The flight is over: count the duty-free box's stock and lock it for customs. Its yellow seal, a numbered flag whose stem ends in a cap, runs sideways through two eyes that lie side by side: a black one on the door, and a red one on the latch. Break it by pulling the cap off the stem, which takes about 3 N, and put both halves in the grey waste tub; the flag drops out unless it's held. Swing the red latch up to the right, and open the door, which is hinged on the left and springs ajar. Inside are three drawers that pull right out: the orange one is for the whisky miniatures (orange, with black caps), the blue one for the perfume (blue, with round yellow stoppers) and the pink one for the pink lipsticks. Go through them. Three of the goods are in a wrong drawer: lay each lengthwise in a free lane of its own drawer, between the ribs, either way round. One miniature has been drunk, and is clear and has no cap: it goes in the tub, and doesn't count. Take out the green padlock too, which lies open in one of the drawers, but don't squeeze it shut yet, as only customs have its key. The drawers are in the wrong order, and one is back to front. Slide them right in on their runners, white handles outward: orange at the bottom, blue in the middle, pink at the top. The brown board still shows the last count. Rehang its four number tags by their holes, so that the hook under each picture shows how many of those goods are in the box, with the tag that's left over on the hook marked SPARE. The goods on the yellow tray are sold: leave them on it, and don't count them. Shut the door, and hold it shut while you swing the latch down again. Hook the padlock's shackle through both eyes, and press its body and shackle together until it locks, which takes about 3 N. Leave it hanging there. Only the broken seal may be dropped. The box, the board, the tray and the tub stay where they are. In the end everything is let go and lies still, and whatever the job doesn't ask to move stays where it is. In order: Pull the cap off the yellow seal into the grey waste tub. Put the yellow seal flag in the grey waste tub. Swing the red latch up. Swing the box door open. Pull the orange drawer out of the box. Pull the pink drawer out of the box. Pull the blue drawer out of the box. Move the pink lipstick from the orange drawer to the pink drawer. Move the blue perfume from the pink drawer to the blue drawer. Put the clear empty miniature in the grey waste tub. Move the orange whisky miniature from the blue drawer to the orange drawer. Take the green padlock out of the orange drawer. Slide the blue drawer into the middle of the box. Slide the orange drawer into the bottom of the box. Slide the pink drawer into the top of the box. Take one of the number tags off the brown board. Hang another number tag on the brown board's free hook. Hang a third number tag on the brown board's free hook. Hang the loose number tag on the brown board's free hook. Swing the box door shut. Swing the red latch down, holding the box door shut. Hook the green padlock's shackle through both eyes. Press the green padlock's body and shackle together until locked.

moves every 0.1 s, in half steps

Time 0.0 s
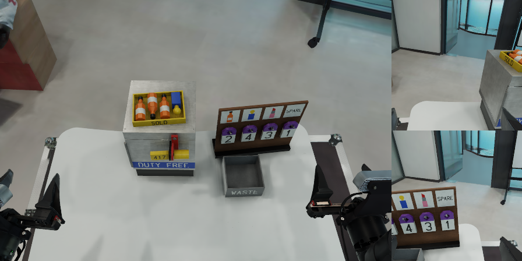C555 R571639325495508600600507505088 L429636319514504599599489487088

R492496504499500510500 L506496504500500492500
R486494507499498520500 L510492509499500482500
R469492512498494534491 L523492517496504470492
R455490518496488544491 L535494522494510460492
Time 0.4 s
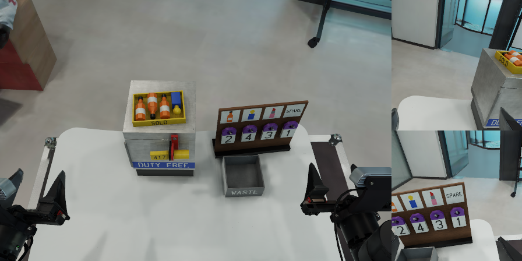C555 R568641326491511599598516507084 L432637320516507599597480486085

R445490519493486552488 L543492524492512454490
R439490521491486556492 L547492525493512450493
R435494519489490557490 L547494525491508451491
R435494519487492555493 L547492525491506451494
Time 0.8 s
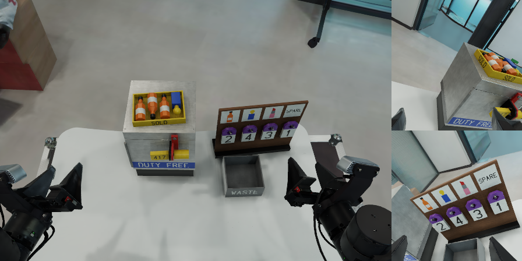C555 R554643330476517596585551512069 L442640325527512596584448483072

R433496516487494553490 L547494525491502451491
R429496514485494553493 L549494525491500453493
R425496512483496553490 L551494523491498453491
R421498510481498553493 L553496523491498453494
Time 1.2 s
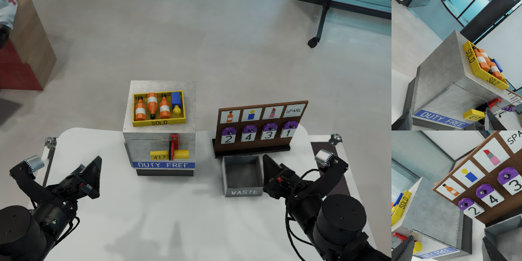C555 R539646332466521592566575507056 L453644329532515594566426490061

R421502510481498553492 L555500521489498451492
R421500512481500553495 L557500521489498449495
R421502512481502553495 L557504517489498447494
R421506510481502553500 L555506515489498445500
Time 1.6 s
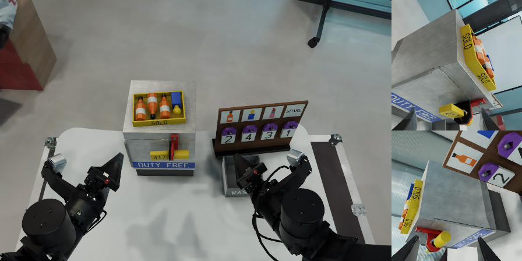C555 R523650333458523588541591495049 L464648333536516592542409499053

R423512510479504553500 L553510513487498445500
R421512512479506553500 L552514509487500445500
R423516510481506549500 L546518506487500449500
R427518508482506545500 L542520504487500451500
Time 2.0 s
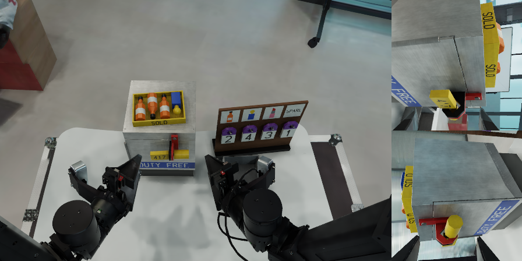C555 R508655334453523585513597481048 L474654334541515590513401510052

R446516505484504533500 L532518502490500465500
R460512504489502523500 L524516499491502477500
R480506503493502514500 L512506501497500488500
R494500502498500506500 L504498500500500494500
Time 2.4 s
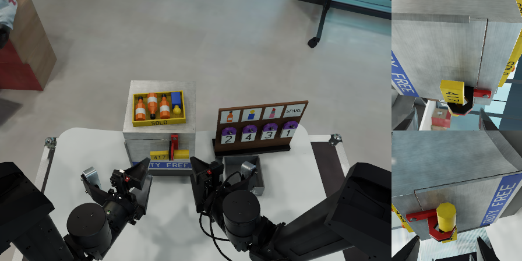C555 R501657335451523584501597474048 L478658334543515589500401516052

L500494500
L500494500
hold
hold
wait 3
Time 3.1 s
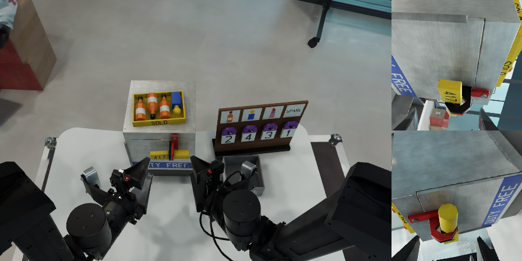C555 R501657335451523584500597474048 L478657334543514589500401515052

hold
R489502511 L509504513498502500500
R479504525500498500500 L519508525
R472506535 L522512535
R474510539 L522514539
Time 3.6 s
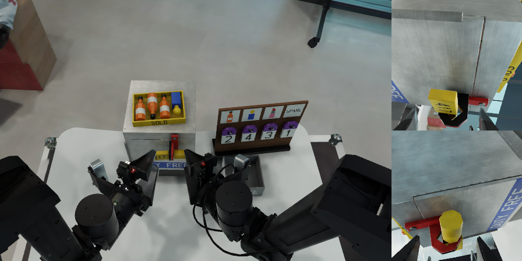C555 R497657339451522584499597475048 L481657339543512589498401515052

R480512537 L520512537
R484510533500500498500 L516510533498500502500
R491506520 L509510519
R496504506 L504508506
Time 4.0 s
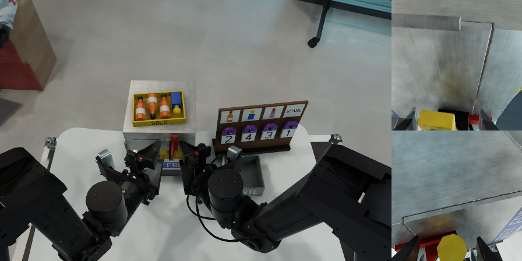C555 R494658346451521584499597475048 L484657345543512590498401514052

R498504502 L500508500
R500504502 L500508500
R500504500500500498460 L500506500500502502460
R500504500500500498460 L500506500500502502460
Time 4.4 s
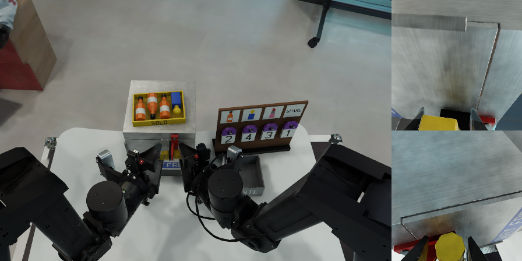C555 R494659346451522584499597475027 L484658345543513589499401515031

R500502500500500498467 L502504500500502502464
R500500500500500500480 L502500500500500502477
R500500500500500500480 L500500500500500502477
R500500500500500500480 L498500502500500500477
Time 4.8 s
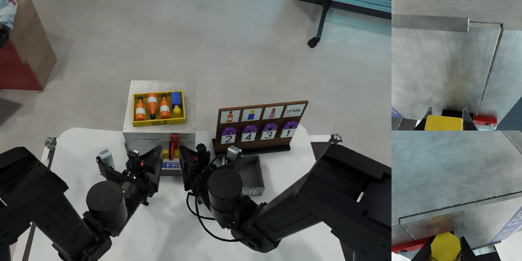C555 R494659346451522584499597475021 L484658345543513589499401515024

hold
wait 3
R506498500
R514496499500498502490
R520496497
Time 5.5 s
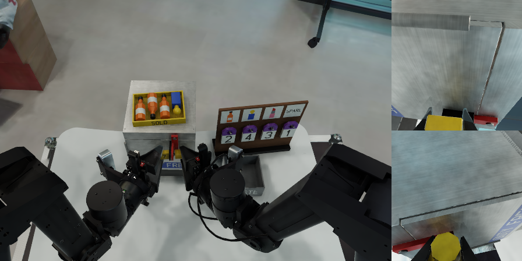C555 R496659345450522584499597474021 L484658345544513589499401515024

R524496499
R526496495502502500490
R527494491
R527490483
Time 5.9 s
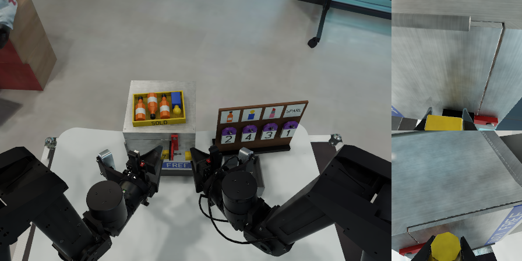C555 R501659344451523584500597474021 L484658345544514589500401515024

R525488475
R521490473 L494496498
R515492473 L486490497502504500490
R507494484 L474490499
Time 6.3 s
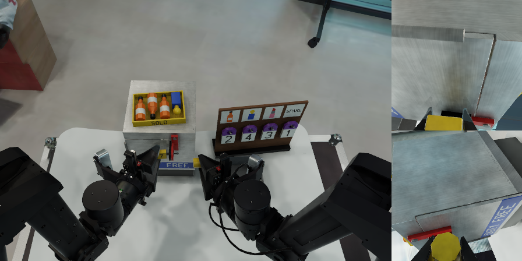C555 R505659340451523584500597474021 L481658345544513589499401515024

R504494494 L468494498
R502494500 L466498498500500500490
R502496500 L464500500
R502494500 L480498501
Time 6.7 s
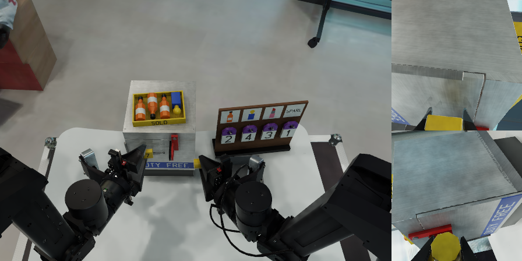C555 R505658339450522584500597474021 L474658345542514589499401516024

R502494500 L496496498
L504496496
L504498496
L504498498
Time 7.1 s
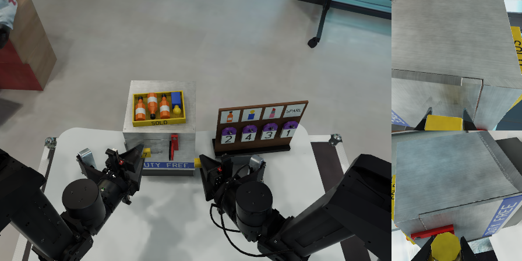C555 R506658339451522584499597475021 L474658346543513589499401515024

L502498498
hold
hold
hold
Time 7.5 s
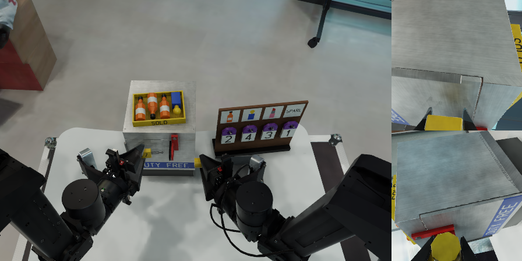C555 R506658339451521584499597475021 L474657345543513589499401515024

hold
R508514502501498482490 L496514492501502520490
R518526507504496466490 L493528486500504538490
R537548516509492442490 L485550473501510564490
R551558523512490425490 L478562465502516582490
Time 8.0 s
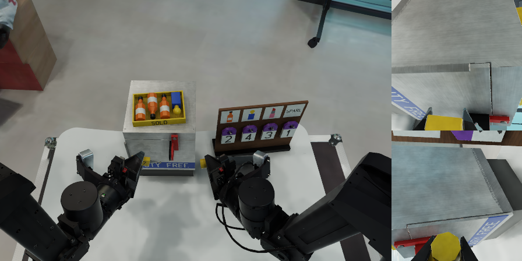C555 R511662342455529585523595479021 L472662342543523587526404513024

R561570527513486411490 L472568456505524596490
R567578528511482402490 L471570452504532602490
R568570530507476406490 L470564454505534596490
R568560530505476412490 L472558458503536586490
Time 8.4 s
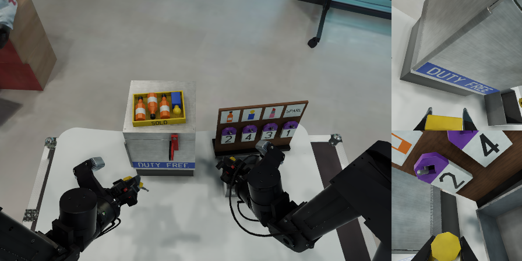C555 R524674348469545584572569490021 L468672333540544580576435498024

R553546527504480432490 L479540473505528562490
R539538522503484448490 L485524483504518542490
R521534511500490472490 L490512491503508522490
R508536500497496488490 L492508496499502510490
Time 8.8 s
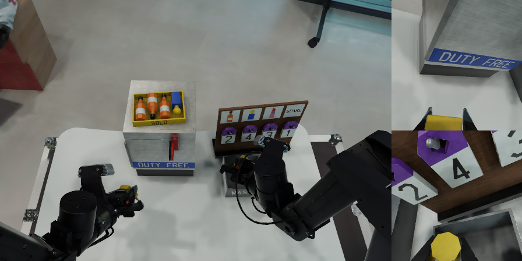C555 R531681352477552582589546496021 L466675330538551577588455486024

R500522498 L496508498
R498506500 L496506498
R498500502500498502524 L496506500
R498502500500498500524 L496506500
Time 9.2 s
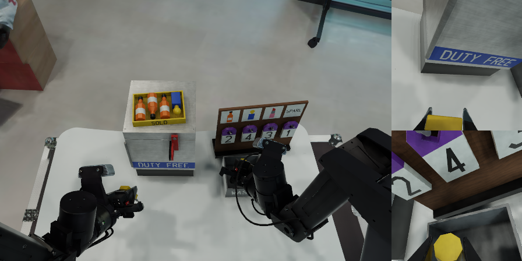C555 R531682352477552582589545496033 L466676330538552577588455486024

R498504500500498500519 L498504500
R500504500 L498504500
hold
hold
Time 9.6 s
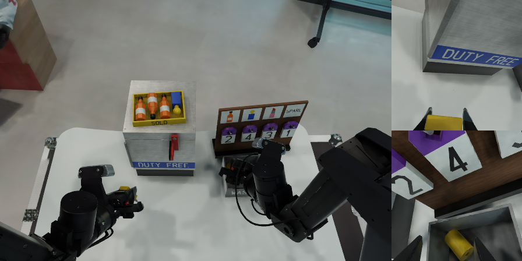C555 R531683352476552582589546497044 L465676330537552577589456487024

hold
hold
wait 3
R500496496496500498500 L510500505500498502490
R501488490494498498500 L520500509498496504490
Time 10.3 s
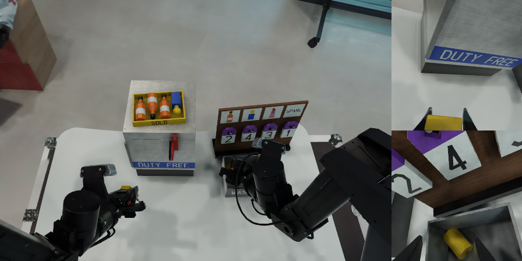C555 R531682351476554581589545497044 L467676331536552577589456487024

R511464491494498498500 L547496515498496504490
R518446493494498498500 L567494518498496506490
R530430494494498498500 L587488519500498504490
R536422492494498498500 L595488517500498504490
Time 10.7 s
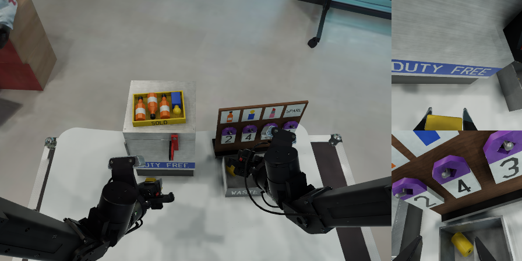C555 R535669351475555580589545497044 L483674335535553577590458487024

R536414496 L602490512500500504490
R536412498498498498500 L604490508500500506490
R530428502502500500500 L604492508
R522444505504502500500 L604494512500500502490
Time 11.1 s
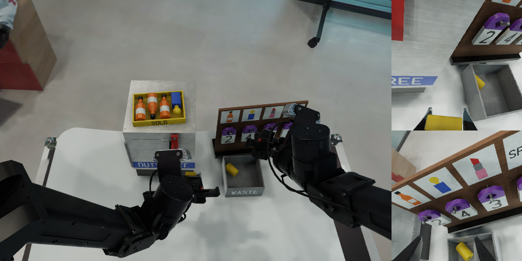C555 R542653352476554581589545497044 L505671337536553577591460485024

R510472503 L599498521
R502488500 L596500531498498498490
L586502539496496496490
R498496500 L578506542496496494490
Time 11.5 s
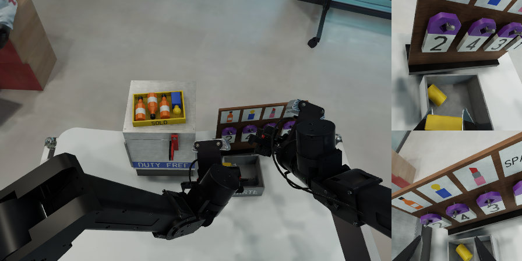C555 R543651352476554581589545497044 L524671343537552577590458486024

R500494502 L560508537498498494490
R500494502 L549508529498498494490
R498496502 L527514515
L510520505500500500490
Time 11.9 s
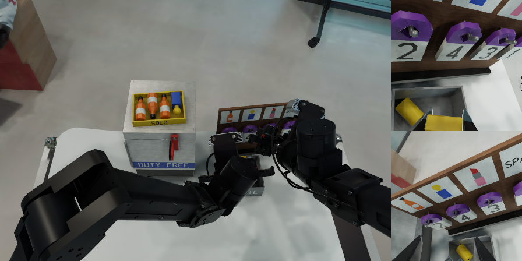C555 R542651352476553581589545497044 L532674348537552577589455488024

L502514500
hold
L504492500502500498521
L502494500500500500521
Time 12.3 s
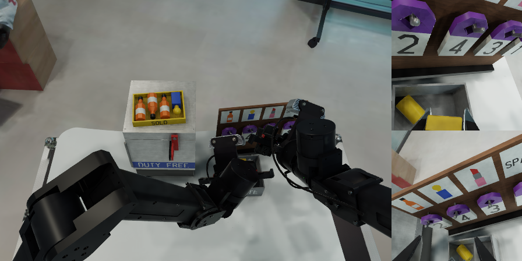C555 R542651352476553581589545497044 L532676348537552577589456488034

L502494500500500500517
L500496502
hold
hold
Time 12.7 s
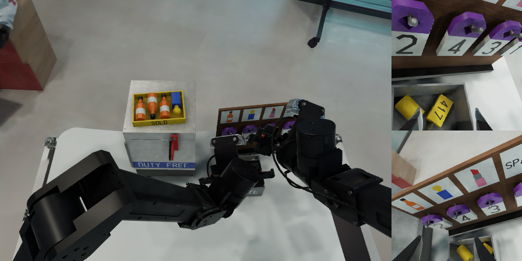C555 R542651352476553581589545497044 L532676348537552577589456488043

hold
hold
hold
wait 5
L498492498500502502500
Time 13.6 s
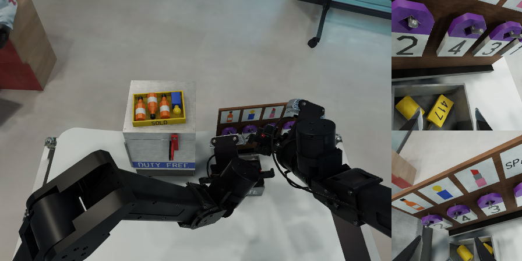C555 R542651352476553581589545497044 L532675348537553577589456488043

L498484496
L481478485496506508500
L465482476491508514500
L438484463487512521492
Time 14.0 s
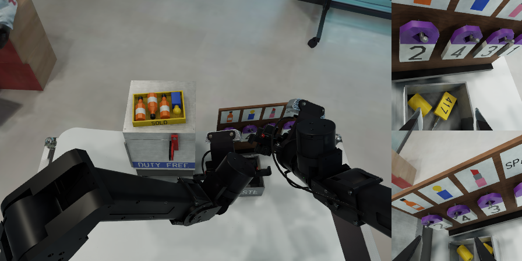C555 R542651352476553581589545497044 L527670345536556574591460486042

L417486451484516529492
R490494503505508510500 L405484445484518533489
R480490507511514519500 L403486443484518533492
R456496504514520531500 L399486446482518531487
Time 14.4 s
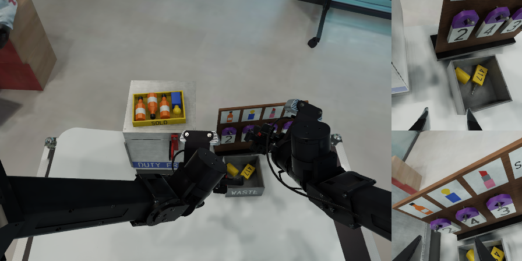C555 R539650353476548585585552495044 L509664336531569566595476480028

R440504499516522539500 L397486450480520529491
R424506490515524551500 L396482466481522525485
R419504484517526559500 L397482476481524523488
R417502473515524565500 L398478492485526521490
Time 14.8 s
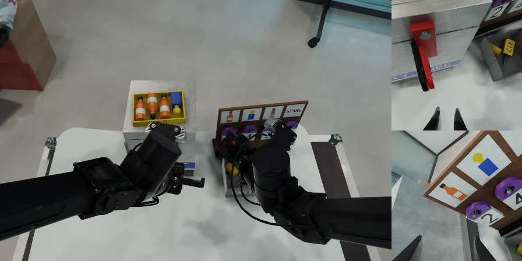C555 R522653350474533591565575491044 L489657332528578555595486471009

R420500466512522567500 L398476502487526519495
R418498460510518573500 L401472511491526518494
R418498458510516577500 L403468519493524516500
R424496460508512573500 L413468521495522514500
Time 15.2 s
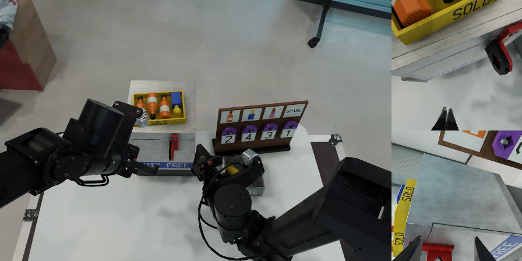C555 R504655341472516595527596492044 L468649337526583549592495461000

R432496464504508566500 L421470520497520512500
R449502473502504544500 L443478515499514510500
R463508478501500526500 L461484514500510506500
R485508489499500512500 L484494507500506502500
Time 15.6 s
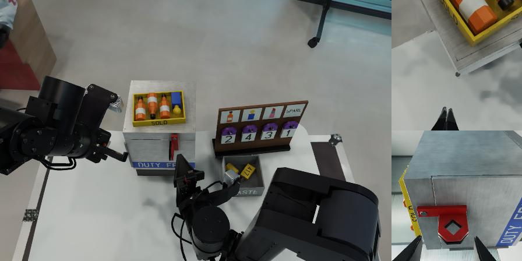C555 R494656337470506595501600494044 L457644341523584549590501456000

R498504496
R504502500 L506504496
R504504498 L506506496
R504504498 L506506496
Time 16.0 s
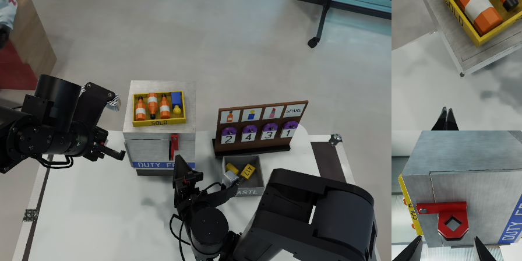C555 R493655336469506595499600494044 L456644341524584549590501456000

R504504498 L504506496
R504504498 L502506498
L502504500
hold
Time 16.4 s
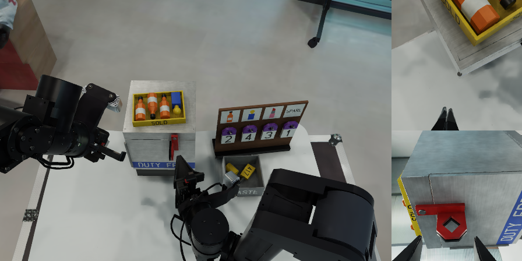C555 R494656336470506595499600493044 L457644341524584548589500455000

hold
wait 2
R493504512
R487506523498498498500
R486506533
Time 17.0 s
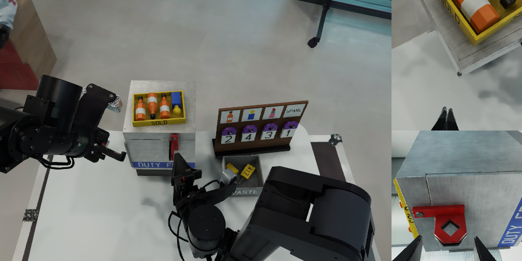C555 R492656339470507595499600493044 L457644341524584548589500455000

R486506537
R490504536
R492500532502500500500
R495500518
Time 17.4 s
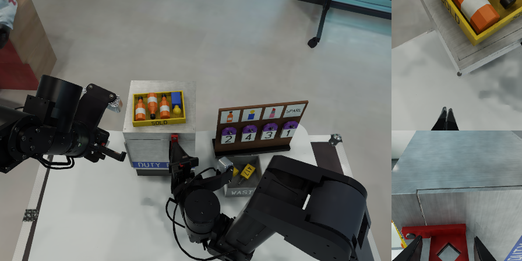C555 R491657345471507596499600493044 L457644341524584548589500455000

R496500506
R498498502
hold
R498498502500498500484
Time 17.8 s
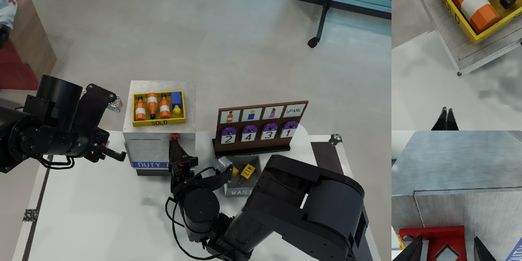C555 R491657346471507596499600493040 L457644341524584548589500455000

R498498502500498500484
R498498502500498498491
R498500502500498498495
R498500500500498498495
R496500500500498498495
R496500500500498498505
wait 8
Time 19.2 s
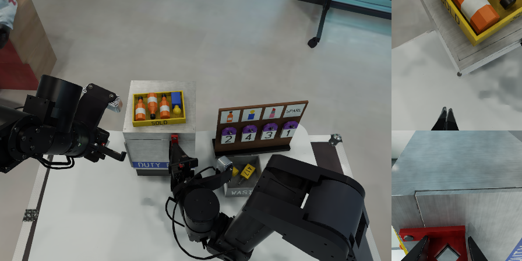C555 R491657346471507596500600493033 L457644341524584548589500455000

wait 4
R502506498499500482500
R508512498496500464500
R514512499497500448500
R516510499497500442500
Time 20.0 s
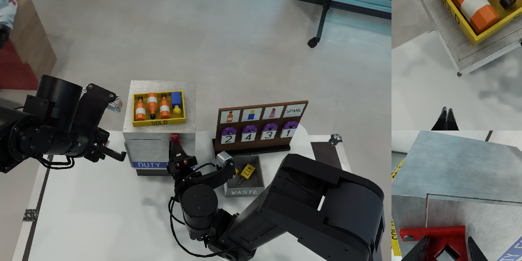C555 R493657346474513596522597493033 L457644341524584548589500455000

R518508499497500438500
R518508499495500438500
R518506499495500438500
R520504499497502438500
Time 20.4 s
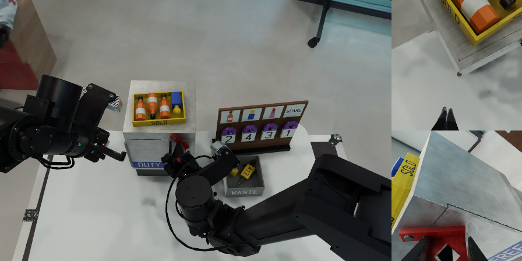C555 R496656346479522595553585492033 L457644341524584548589500455000

R520502499497502438500
R520498499497502438500
R518496499497502438500
R520496499497502438500
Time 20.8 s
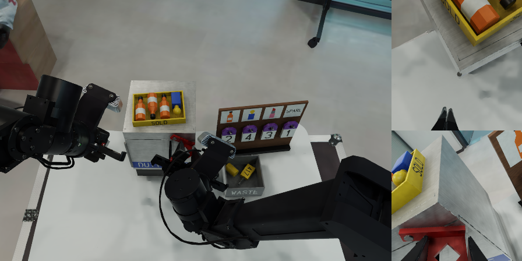C555 R499654346490530595583555492033 L457644341524584548589500455000

R518494499499502440500
R516492499499504440500
R516490499499504440500
R514488499499504440500
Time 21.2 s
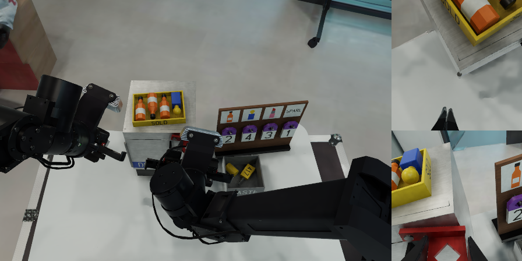C555 R500651346501532595597521492033 L457644341524584548589500455000

R512486499501504444500
R510486499501504446500
R508488498502504454500
R506488498502504460500
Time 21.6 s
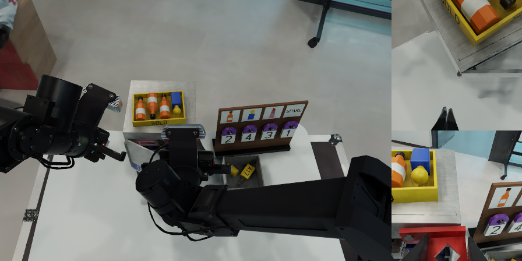C555 R500648346510531595599490493033 L457644341524584548589500455000

R502488500502504468500
R498490500502502472500
R498494500503502484500
R500494500504502494500
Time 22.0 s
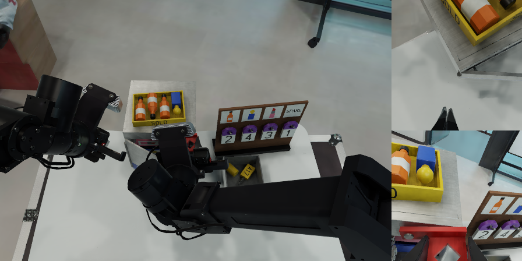C555 R500648346514530594597475494033 L457644341524584548589500455000

R500494500504502500514
R498494500504504500514
R502492500506506502509
R504494498506506502500
